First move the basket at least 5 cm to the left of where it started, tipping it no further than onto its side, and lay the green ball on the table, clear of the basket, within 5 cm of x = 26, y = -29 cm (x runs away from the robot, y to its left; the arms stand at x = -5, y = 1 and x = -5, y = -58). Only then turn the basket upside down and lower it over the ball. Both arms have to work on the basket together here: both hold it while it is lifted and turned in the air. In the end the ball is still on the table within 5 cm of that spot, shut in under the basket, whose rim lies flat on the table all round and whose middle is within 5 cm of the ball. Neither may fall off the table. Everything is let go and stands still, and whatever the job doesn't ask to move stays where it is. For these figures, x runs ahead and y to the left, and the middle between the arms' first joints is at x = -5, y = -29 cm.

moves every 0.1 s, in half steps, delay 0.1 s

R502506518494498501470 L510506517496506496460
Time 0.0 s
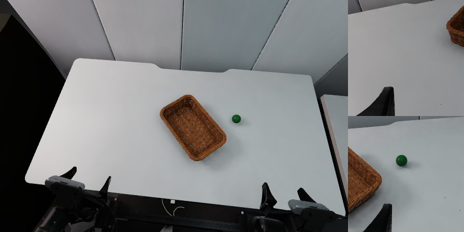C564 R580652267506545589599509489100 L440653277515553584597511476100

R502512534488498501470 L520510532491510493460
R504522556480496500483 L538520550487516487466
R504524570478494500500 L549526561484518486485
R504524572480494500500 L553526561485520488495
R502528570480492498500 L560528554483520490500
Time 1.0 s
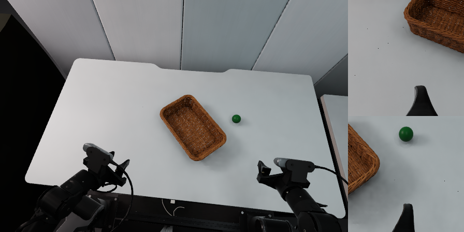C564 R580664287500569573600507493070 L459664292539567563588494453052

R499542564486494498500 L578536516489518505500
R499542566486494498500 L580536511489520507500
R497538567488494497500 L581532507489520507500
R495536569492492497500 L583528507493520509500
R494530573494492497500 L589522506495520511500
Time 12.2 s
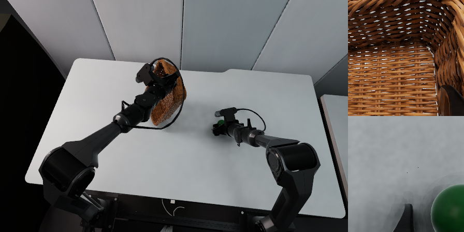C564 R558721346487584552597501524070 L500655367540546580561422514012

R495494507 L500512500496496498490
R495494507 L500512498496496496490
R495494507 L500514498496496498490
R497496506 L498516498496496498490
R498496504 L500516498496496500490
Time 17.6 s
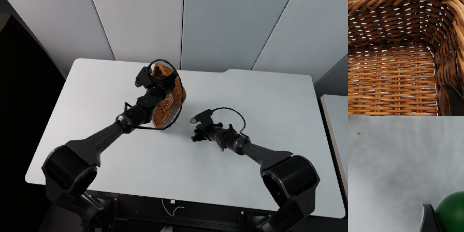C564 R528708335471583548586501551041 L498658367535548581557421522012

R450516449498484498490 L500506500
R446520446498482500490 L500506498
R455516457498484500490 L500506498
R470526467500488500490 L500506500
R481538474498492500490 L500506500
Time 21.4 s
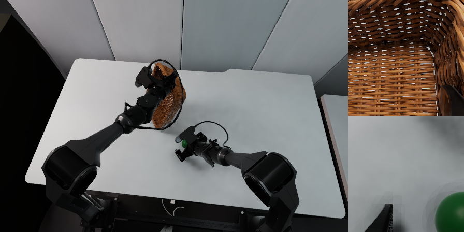C564 R513719321463583542576501565099 L498658367535548581557421522012

R505426506519510524500 L500506500
R502434514524514534500 L498506500
R496438523524514540500 L498506500
R495438525525514544500 L498506500
R492436523525512544500 L498506500
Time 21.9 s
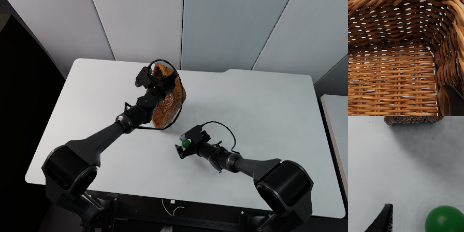C564 R513708322454571553580506560099 L498658367535548581557421522012

R494430523525510544500 L500508500
R499424524525510544500 L498506500
R503416524525508544500 L498506500
R505410524525508544500 L498506500
R509404523525506546500 L498506500
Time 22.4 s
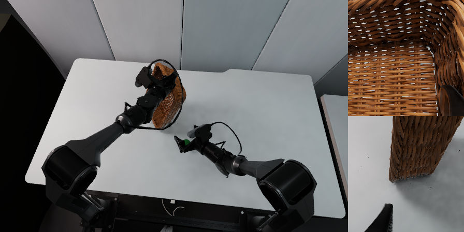C564 R512695328441544568580522555099 L498658367535548581557421522012

R511402523525504546500 L498506500
R510430515517502530500 L498506500
R505458508510500517500 L498506500
R502480500505500506500 L498506500
R504488500 L498506500
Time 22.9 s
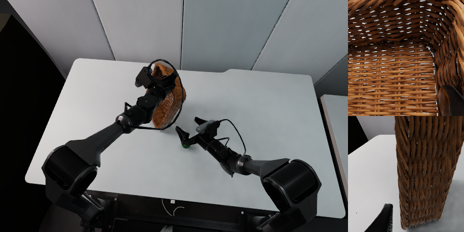C564 R513683331436522574576533556099 L498658367535548581557421522012

R504490500 L500506500
R504490500 L498506500
R502492500 L498506500
R502494500 L498506500
L498506500
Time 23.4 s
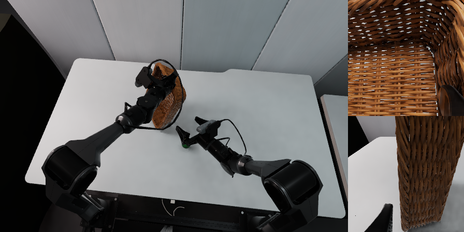C564 R513682331436521574576533556099 L498658367535548581557421522012

L498506500
L498506500
L498506500
L498506500
R478500520508504499500 L498506500
R454498541514508498500 L498506500
R454498541514508498500 L498506500
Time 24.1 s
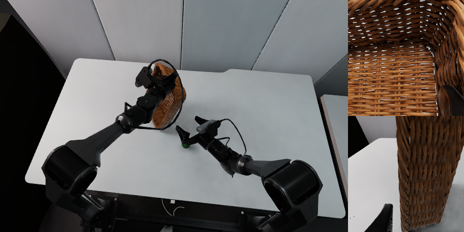C564 R513681332436520574576533556099 L498658367535548581557421522012

R453502549510506499500 L498506500
R457506551506504499500 L498506500
R457508551 L498506500
R469512534 L498506500
R473516527 L498506500
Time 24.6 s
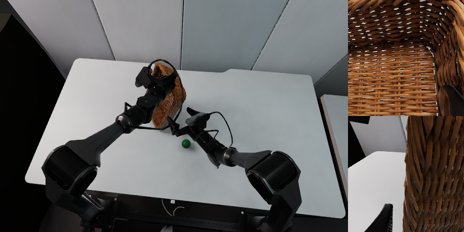C564 R504681342439513578578529556099 L498658367535548581557421522012

R475516525 L498506500
R475516525 L498506500
R476514523 L498506500
R478514519 L498506500
R480514516 L498506500
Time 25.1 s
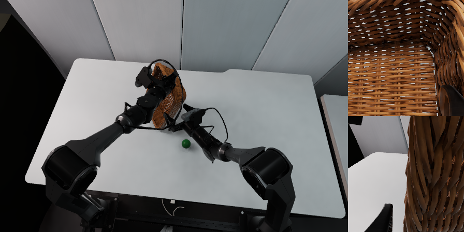C564 R501682347439514578578528556099 L498658367535548581557421522012

R482514516 L498506500
R482514516 L498506500
R483514514 L498506500
R485514510 L498506500
R489512505 L498506500
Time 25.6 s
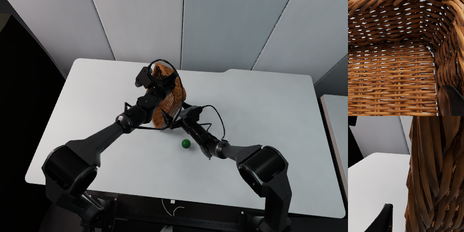C564 R499682350439514578578528556099 L498658367535548581557421522012

R490512503 L498506500
R490510503 L498506500
R490510503 L498506500
R492510501 L498506500
R494510501 L498506500
R496506500 L498506500
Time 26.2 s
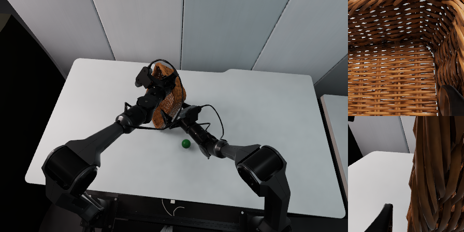C564 R498683350439515578578528556099 L498658367535548581557421522012

L498506500
L498508500
L498506500
L498506500
L498506500
R500500500502500500460 L498506500498500502504
R500500500502500500460 L498506500
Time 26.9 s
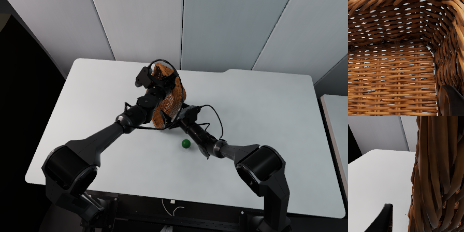C564 R497684350439516578578528556099 L499658367535548581557421522012

R500498500500500500470 L498506500
R504500502500500500482 L498506500
R502502502500500500482 L498506500
R502500502500500500482 L498506500
R507488505502500496490 L498492502502500496500
R511474509503500492490 L498478504503500492500
R524442518510500477490 L499444508508498477500
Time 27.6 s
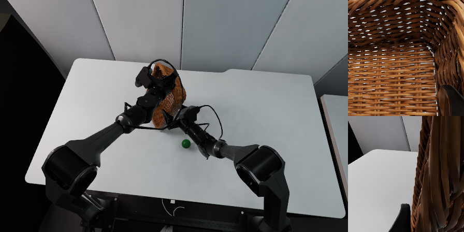C564 R497684350439515577578528556074 L498658367535548580556421522012

R535410524514500466490 L499408512512498466500
R544378531522500457490 L500376514518498458500
R546352535529500457490 L502350514523498453500
R546334535532500460490 L505332510529500451500
R529364525530498477490 L506360503526502465500
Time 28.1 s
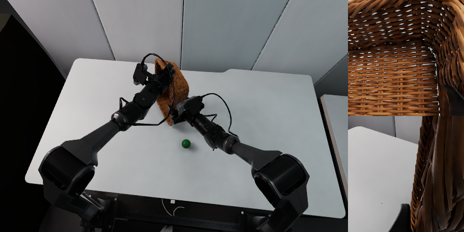C564 R504675353444532577582504557074 L499649370543537582537410522012

R526364521528498477490 L508364501524502465500
R530358519527498473490 L510360499526504461500
R538342518531498466490 L514346496527504453500
R542334516532498462490 L517340494529506449500
R544332513532500462490 L521342490531506450500
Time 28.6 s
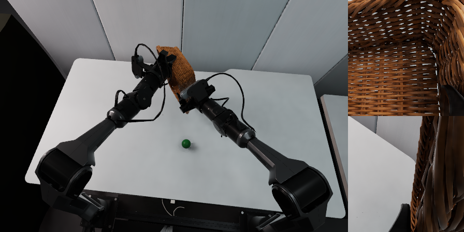C564 R513658358453540579579479558074 L500633373549519585512402515012

R545336509532500462490 L523348487531506448500
R545342505530500461490 L529356485529508449500
R546348501530500461490 L533364484529508449500
R546352499530500461490 L536370482529510449500
R546354495530500461490 L540372480531510448500
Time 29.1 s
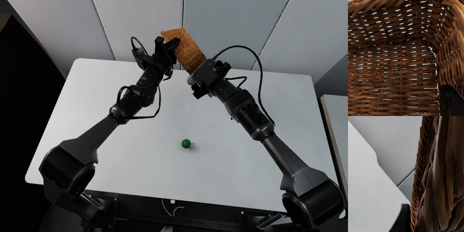C564 R525637362467545583568450554074 L505616374552494585480402506012

R545354491530500461490 L540374478531510448500
R543360487528500461490 L542378475531510450500
R538366484528500463490 L543384473529510453500
R520388484525498475490 L531398472526506463500
R516394482523496475490 L533404472526506463500
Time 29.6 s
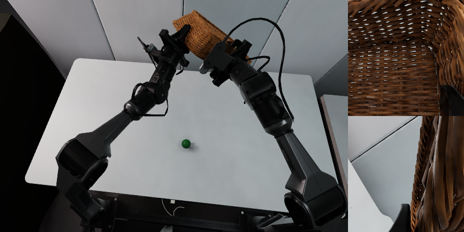C564 R538620363483545588552428547074 L512605375551472582453412499012

R520394482523496471490 L537406474526506461500
R510406483522496478490 L531414474525506467500
R510412481522496478490 L531418474525504467500
R506416483520496478490 L531422474523504469500
R506418483520496478490 L531424474523504469500
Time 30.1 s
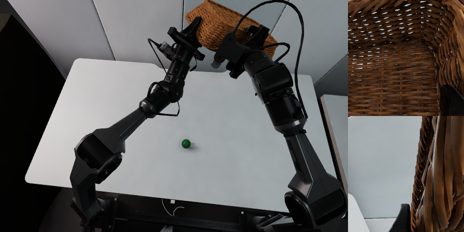C564 R549606362498541591534415539074 L521597375545455577432427496012

R490434483517492486490 L518432476520502480500
R484444484515492490490 L516438476520500484500
R482448486515492490490 L514440476518500484500
R482448486513492491490 L514440476518500484500
R478452486513490493490 L511442475519498486500
